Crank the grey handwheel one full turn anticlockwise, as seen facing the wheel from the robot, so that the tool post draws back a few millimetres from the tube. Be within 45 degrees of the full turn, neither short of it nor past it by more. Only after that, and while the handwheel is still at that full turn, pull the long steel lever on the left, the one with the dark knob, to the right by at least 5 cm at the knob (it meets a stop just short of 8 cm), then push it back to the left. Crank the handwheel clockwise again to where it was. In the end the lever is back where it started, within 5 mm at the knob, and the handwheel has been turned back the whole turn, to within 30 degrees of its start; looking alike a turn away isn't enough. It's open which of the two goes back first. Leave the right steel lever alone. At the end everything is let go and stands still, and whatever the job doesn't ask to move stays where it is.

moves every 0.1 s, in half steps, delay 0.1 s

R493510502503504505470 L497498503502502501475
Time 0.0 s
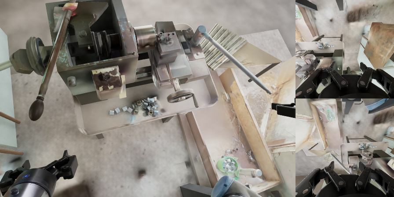C570 R633650301488589543403498477088 L457647255485587547403497475088

R486520504505506510470 L494496506502504501475
R481526506506508513471 L492496510504504499475
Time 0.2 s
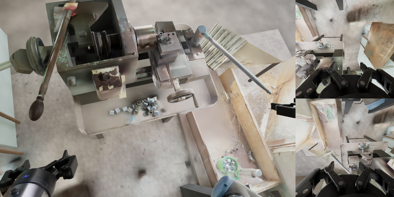C570 R632651301487589544402497478080 L457647255486587548403497475080

R485522506507508511487 L493496508503504499490
R485522506507508511500 L492494510
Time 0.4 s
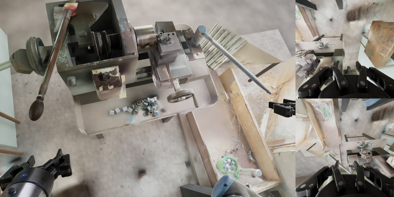C570 R631653302485587546402493480058 L456646256486586549403498477063

R484524505506508513500 L492496510502504501500
R481526506506510513500 L492494512504504501500
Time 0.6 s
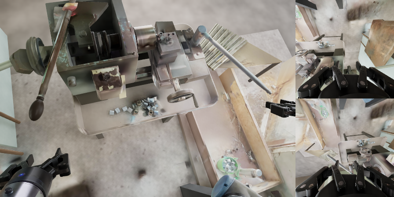C570 R629655302483586549402490483058 L455646257487586549403498478063

R484522505506508513500 L493496508504504501500
R484522505506508513500 L493498508504504499500
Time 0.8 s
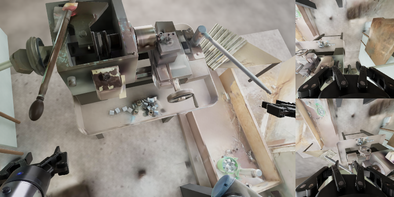C570 R628658303481584551402487485058 L454645258487585551402498479063

R484524505506508513500 L493498508
R481526506506510513500 L492498510504504499500
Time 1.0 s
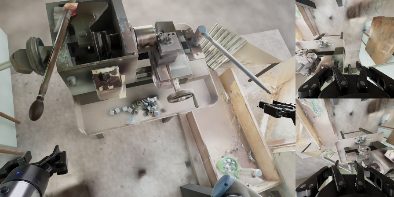C570 R626660303479582553402483487058 L454645258488585552402499480063

R484522505507508511500 L494498511
R483522507507508511500 L494496511504504501500
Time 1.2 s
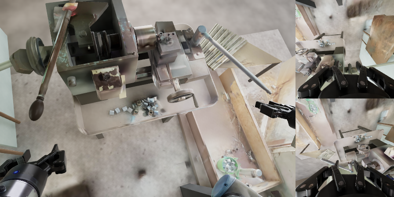C570 R624662303477580555403479490058 L453645259489584553402499481063

R483524507506508513500 L492498510502504501500
R481526506506508513500 L492494510504506499500
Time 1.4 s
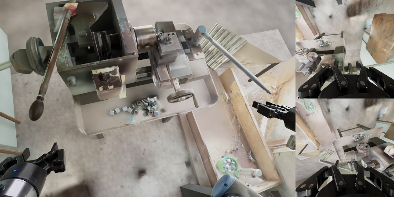C570 R623664304476578557403476492058 L453644260489584554402499482063

R482522504504508512500 L492498510
R484522505505508510500 L494494511504504499500
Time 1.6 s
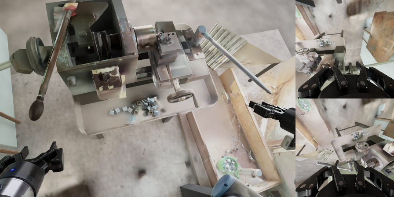C570 R621666305474576559404472494058 L452644261490583555401499484063

R481522506506508513500 L494496513504504501500
R479524506508508513500 L494494513504504501500
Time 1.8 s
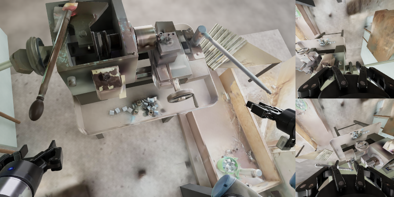C570 R620668305473574561405469496058 L452644262491582556401499485063

R482522504506508513500 L494498511502504501500
R484522505507508511500 L494498511503504499500
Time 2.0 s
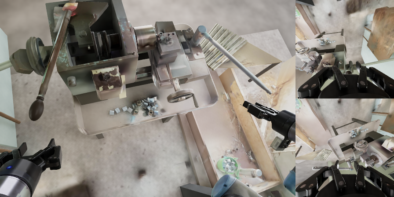C570 R618671306472572564406465498058 L451643263491582557401499486063

R482524504506508513500 L494496511504504499500
R479524506506508513500 L494496513504504499500
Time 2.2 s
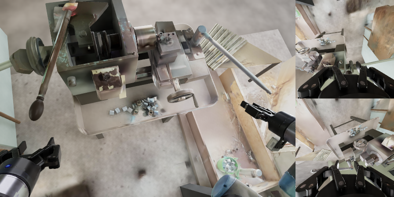C570 R617673306471569566408462499058 L451643264492581558401500488063

R482522504504508512500 L494496511504504501500
R481522506507508511500 L494498511504504501500
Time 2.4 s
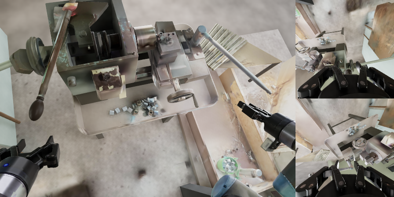C570 R615675307470567568409458501058 L450643265493581559401500489063

R481524506506508513500 L494496511504504501500
R479524506506508513500 L494500513504504499500
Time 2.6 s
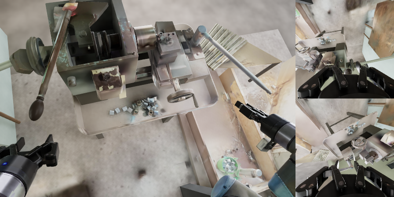C570 R613677307470564570411455502058 L450642266494580560400499490063

R482522504504508512500 L494500511
R481524506506508513500 L496498511503504499500
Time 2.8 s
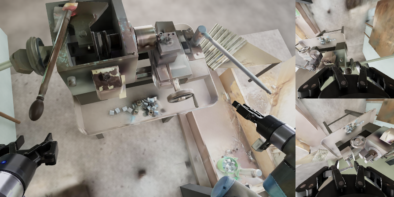C570 R612679308469562572413451504058 L449642267494579561400500491063

R481524506506508513500 L496500511502504501500
R479526506506508513500 L496498513504506501500
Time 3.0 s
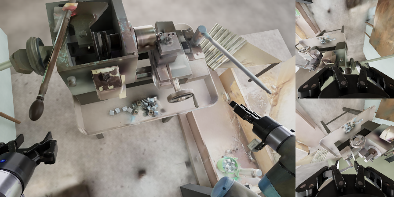C570 R610681308469559575415448505058 L449643268495579561400500492063

R482522504504506512500 L496496511
R481524506504508512500 L496500511504504499500
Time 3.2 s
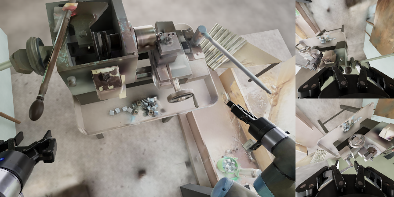C570 R608683309468556576417445506058 L448642269496578563400499494063

R481522506506508513500 L496500513
R477526505506508513500 L496500513504504499500
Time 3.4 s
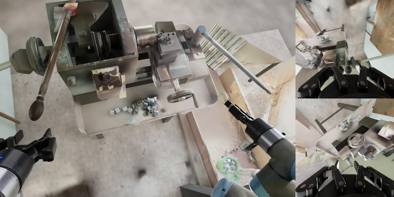C570 R607685309468554578419441507058 L448642270497577564400500495063

R482522504506508513500 L496500511
R481524506504508512500 L496496511504506501500
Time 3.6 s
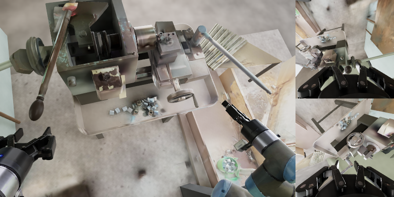C570 R605687310468550580422438508058 L448642271498577564400500496063

R481524506504508512500 L496498513504504501500
R479526506506508513500 L496498513504506499500
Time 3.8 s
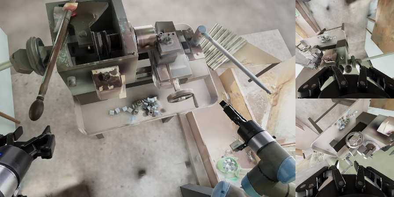C570 R603689311468548582424435509058 L447642272498576565400500498063

R482522504506508513500 L496502511
R481522506504508512500 L496502511504504499500
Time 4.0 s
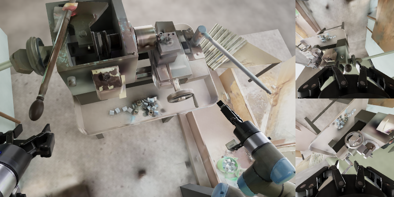C570 R601691311469545584427432509058 L447642274499575566400500499063

R479522506504508512500 L498498512
R477526507506508513500 L498500514504504501500
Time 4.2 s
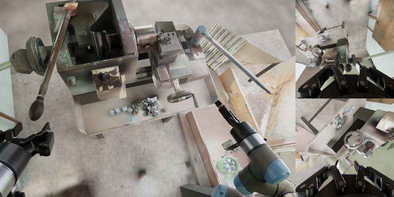C570 R600693312469542585430429510058 L447642275500574567400500500063

R480524504506508513500 L498502512502504501500
R481524506504508512500 L498500512504506501500
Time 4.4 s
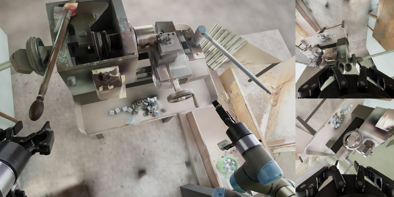C570 R598695312470539587433426510058 L447642276501574567400500501063

R479522506504508512500 L498500512504504499500
R479524508506508513500 L498502514504504499500
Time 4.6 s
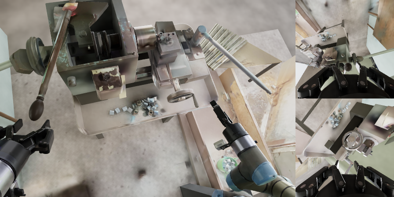C570 R596697313471536588437423510058 L447642277502573568400499503063

R481520506507508511500 L498502512
R481520506505506510500 L498502512502504501500
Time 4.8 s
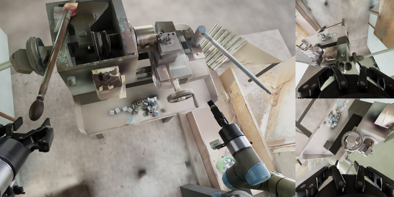C570 R594699314472533590440421510058 L446642278503572569400500504063

R479520508505506510500 L500502513
R477520507505506510500 L499502515504504501500
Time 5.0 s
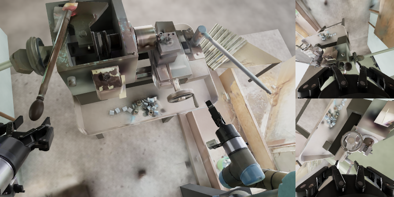C570 R592701314473531591442419510058 L446643279503572570400500505063

R479520508503506509500 L500500513
R481516506503504505500 L499502510
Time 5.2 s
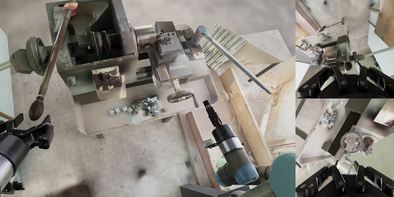C570 R590703315473529592445417510058 L446642280504571570400499506063

R483516507 L499502508
R484514505 L499500508
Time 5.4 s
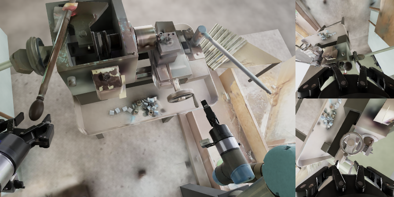C570 R589704315474528593447416510058 L446643281504571570400499506063

R485512506 L501500509
R486510504 L499500508
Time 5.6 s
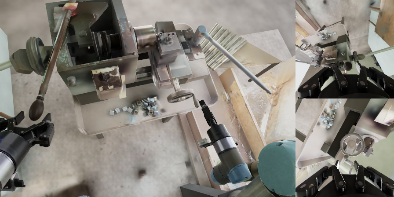C570 R587705316474527593447416510058 L446643282504571570400499507063

R488510504 L499500508
R491508503 L498500506
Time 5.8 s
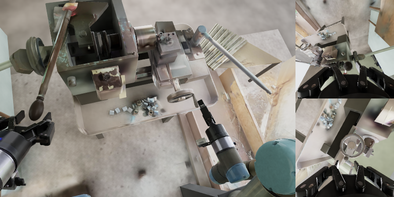C570 R586706316474527593447416510058 L446643282504571570400499507063

R491508503 L500500506
R491506501 L500498506
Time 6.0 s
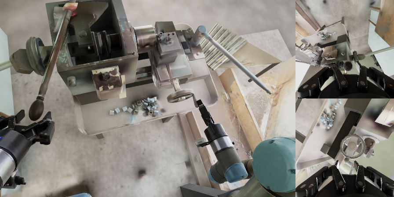C570 R585707316474527593447416510058 L446643283504571570400499507063

R491506503 L500498506
R492504504 L499498504
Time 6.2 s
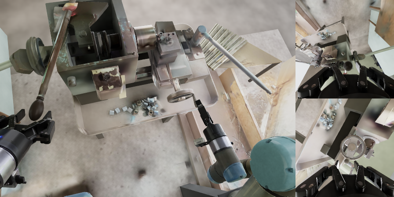C570 R584708317474527593447416510058 L446643283504571570400499507063

R492506504 L501500504
R493506502 L501500504
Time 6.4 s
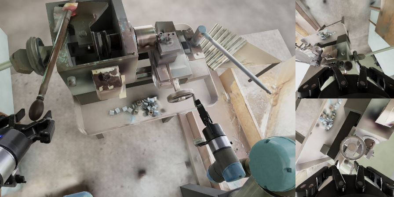C570 R584708317474527593447416510058 L446643284504571570400499507063

R493504502 L501500504
R494504500
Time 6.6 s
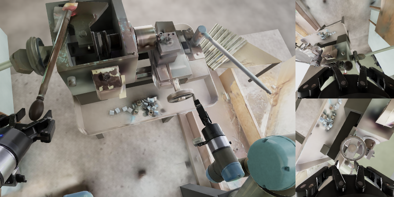C570 R583708317474527593447416510058 L446643284504571570400499507063

R495504503 L499500504
R496504501
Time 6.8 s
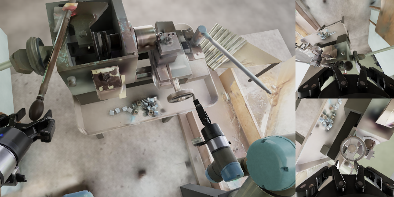C570 R583709317474527593447416510058 L446644284504571570400499506063

R495502503
R496504501 L499498502
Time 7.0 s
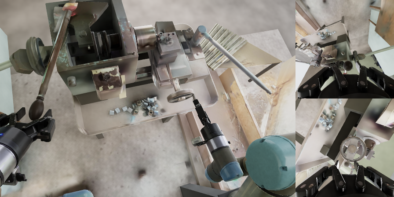C570 R582709317474527593447416510058 L446644284504571570400499506063

R495504503 L501498503
R495506503 L501500503
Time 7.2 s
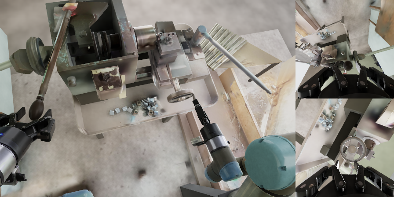C570 R582709317474527593447416510058 L446643285504571571400499506063

R495504503 L501500503
R495502503 L499502502
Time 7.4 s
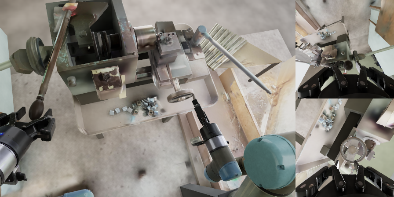C570 R582710318474527593447416510058 L446643285504571571400499506063

R496502501
R496502501 L499500502
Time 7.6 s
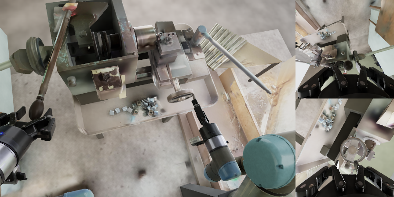C570 R581710318474527593447416510058 L446643285504571571400499506063

hold
hold
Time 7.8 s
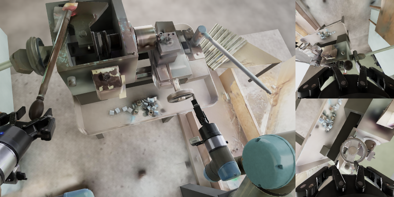C570 R581710318474527593447416510058 L446643285504571571400499506063

hold
hold
R496498507500500500479
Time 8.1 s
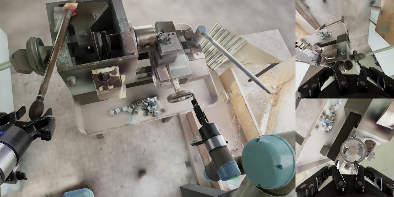C570 R581710318474527593447416510058 L446643285504571571400499506063

R491494514500500500479
R490486511503496484480
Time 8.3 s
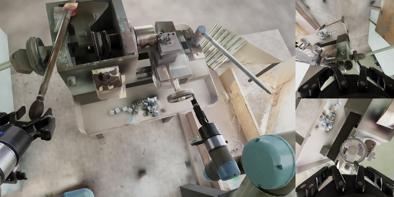C570 R580710318474527593447416510050 L446643285504571571400499506063

R491478503508490469500
R491474497512488456500
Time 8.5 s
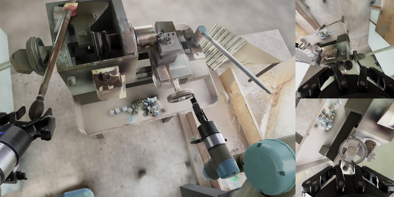C570 R579709319474528593442419509037 L446643285504571571400499506063

R488474498512488456500
R484474497512488456500
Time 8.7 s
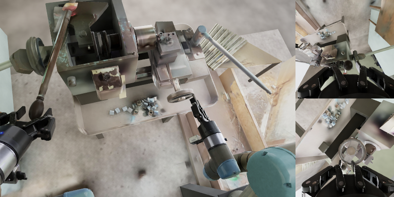C570 R579707319475528593431428503038 L446644285504571571400499506063

R482476496512486458500
R481478494514486458500
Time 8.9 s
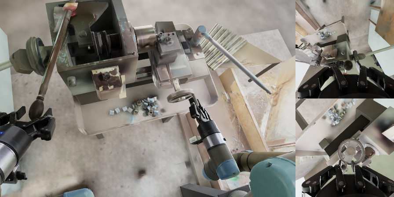C570 R577705319475528593422438498038 L446644285504571571400499506063

R479480493514486458500
R477482494512486458500
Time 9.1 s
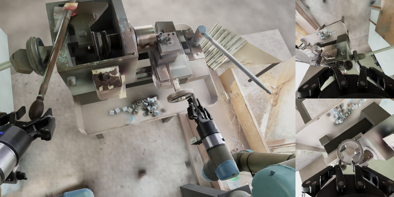C570 R576703318475528593414449492038 L446644285504571571400499506063

R475484494512486458500
R475486494512486456500
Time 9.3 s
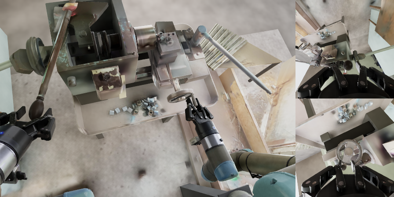C570 R574702318475528593409462487038 L446644285504571571400499506063

R475488492512486456500
R473492493512486456500
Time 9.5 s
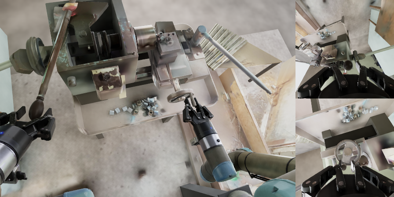C570 R572701317475528593405476481038 L446644285504571571400499506063

R473494493512486458500
R473496493512486458500
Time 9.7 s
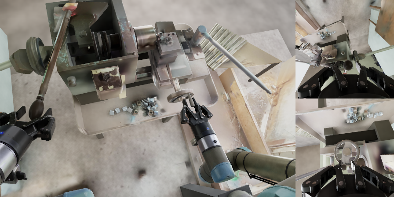C570 R569700317475528593403490476038 L446644285504571571400499506063

R473500493512488458500
R471502493512488458500
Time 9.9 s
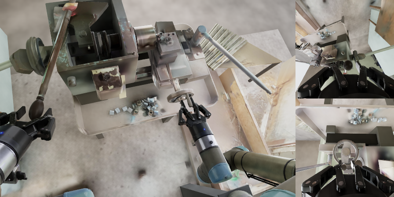C570 R567700316474528593404504472038 L446644285504571571400499506063

R473504493512486458500
R475508492512486456500
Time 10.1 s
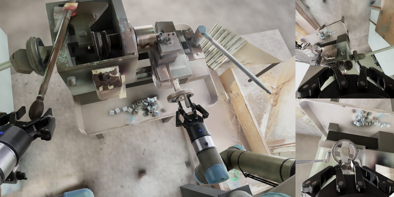C570 R564700315475528593407518469038 L446644285504571571400499506063

R475510492512486456500
R475514494512488456500
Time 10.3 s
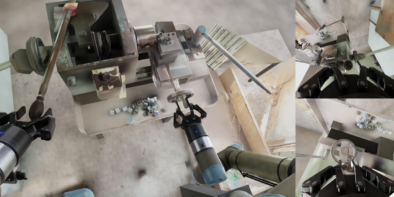C570 R562701315474528593412532466038 L446644285504571571400499506063

R477516494512486458500
R477518494512486458500
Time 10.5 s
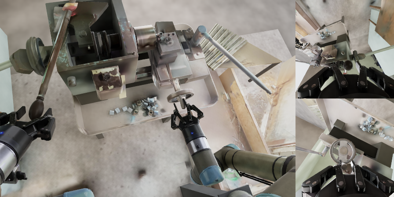C570 R560702314475527593418546464038 L446644285504571571400499506063

R479518493512486458500
R481520494512488456500
